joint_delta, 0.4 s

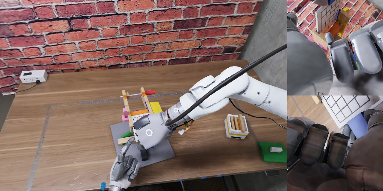R joints 6 -56 -57 -127 -37 56 32, 363 -1 245, 46 2 -89, 6 -100 1, 28, tips -57 -147 230, -55 -184 231, -26 -147 133, -5 -150 127, 11 -158 120. L joints 101 0 6 -124 -51 10 -18, 366 61 223, 32 -62 72, 67 -39 -63, 57, tips -80 135 218, -79 203 218, -34 149 119, -14 153 120, 4 157 115. Camera 41 66 873, 64 -10 -76, -15 -99 0

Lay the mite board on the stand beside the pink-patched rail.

R507517497531490515492472i500500500m500500500r500500500l500500500 L500500500500500500500503t500500500i500499500m500500500l500500500
